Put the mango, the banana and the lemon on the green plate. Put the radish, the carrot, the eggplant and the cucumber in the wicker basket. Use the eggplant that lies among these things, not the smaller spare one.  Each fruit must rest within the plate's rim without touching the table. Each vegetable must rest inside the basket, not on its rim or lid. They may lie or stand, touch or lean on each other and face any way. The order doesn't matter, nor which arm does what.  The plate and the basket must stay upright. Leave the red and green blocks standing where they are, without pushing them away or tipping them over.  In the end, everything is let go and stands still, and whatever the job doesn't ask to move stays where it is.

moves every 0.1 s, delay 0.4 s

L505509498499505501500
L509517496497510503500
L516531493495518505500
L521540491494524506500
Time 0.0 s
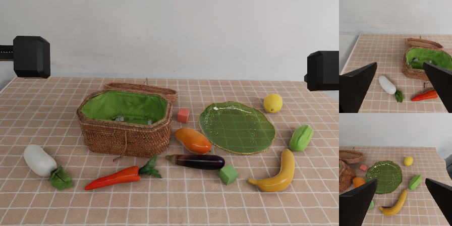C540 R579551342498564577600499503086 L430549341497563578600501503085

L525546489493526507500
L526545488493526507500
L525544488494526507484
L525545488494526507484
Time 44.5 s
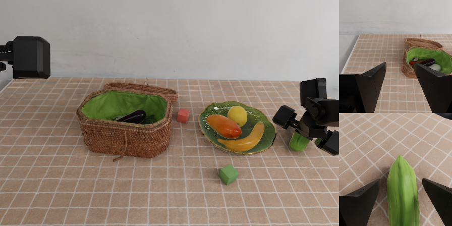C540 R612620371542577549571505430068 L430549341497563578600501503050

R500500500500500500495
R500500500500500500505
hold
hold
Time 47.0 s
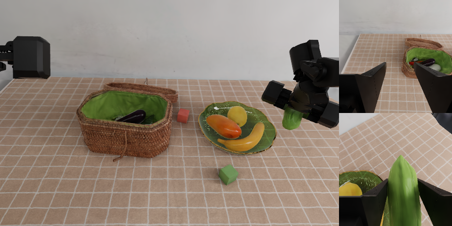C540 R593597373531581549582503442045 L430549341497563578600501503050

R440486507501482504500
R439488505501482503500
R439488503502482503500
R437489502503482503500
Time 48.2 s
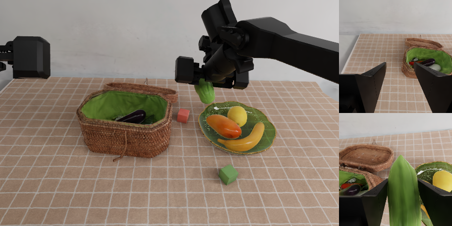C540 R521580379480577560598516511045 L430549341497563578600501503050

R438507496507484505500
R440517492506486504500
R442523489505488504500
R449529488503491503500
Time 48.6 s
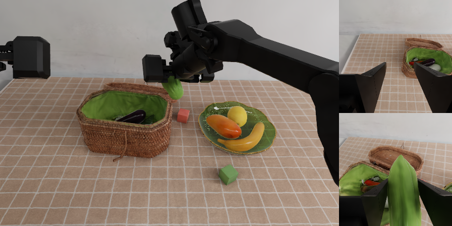C540 R496577380460570560591520537045 L430549341497563578600501503050

R455532488502493503500
R467528492501496502500
R476525496501498501500
R486519499
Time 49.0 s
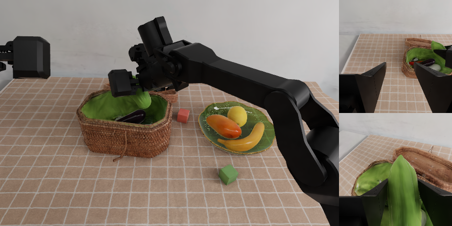C540 R473584376446562556581522554045 L430549341497563578600501503050

R490515501
R495508502500499501515
R497504502500499501515
R499502501500500500509
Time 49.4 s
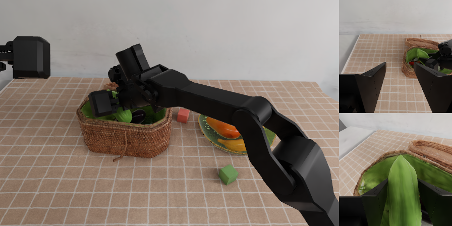C540 R460595372441560554577522560045 L430549341497563578600501503050

hold
hold
hold
hold
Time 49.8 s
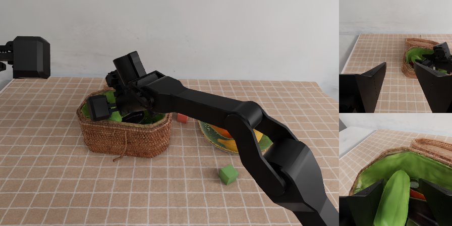C540 R459598373440559554577523560061 L430549341497563578600501503050

R503487500
R506474500501500501500
R512457496502500503500
R516448493503500504500
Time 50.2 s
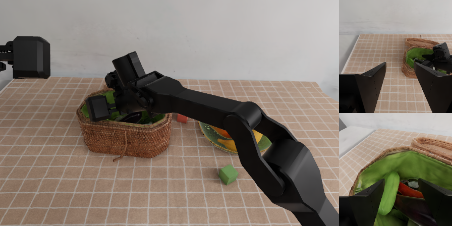C540 R458598373440560554577523560060 L430549341497563578600501503050

R514459492503500503500
R511473494
R505490497
R502497499
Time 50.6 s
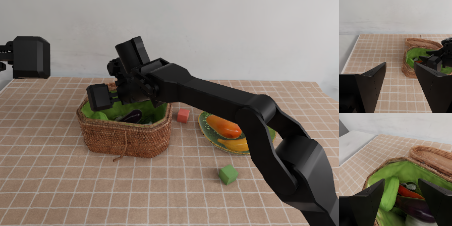C540 R461587372439557555577523560060 L430549341497563578600501503050

hold
hold
hold
hold
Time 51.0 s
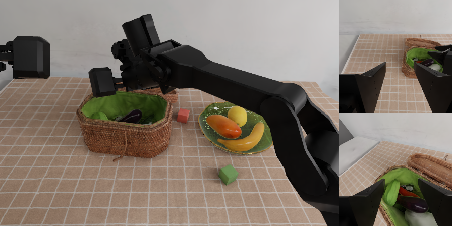C540 R465577371438555556576524560060 L430549341497563578600501503050

hold
hold
hold
hold
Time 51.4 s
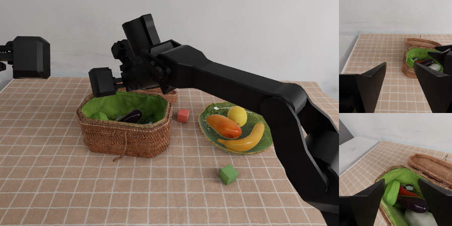C540 R465577370438555556576524560060 L430549341497563578600501503050

hold
hold
hold
hold
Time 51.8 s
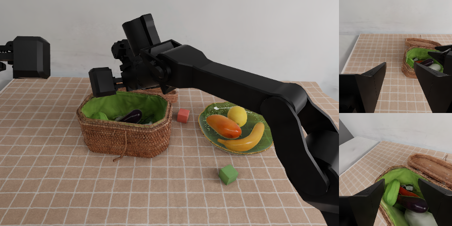C540 R465577370438555556576524560060 L430549341497563578600501503050

hold
hold
hold
hold
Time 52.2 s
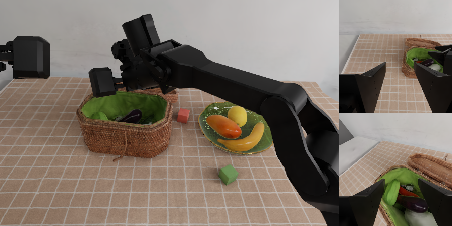C540 R465577370438555556576524560060 L430549341497563578600501503050

done
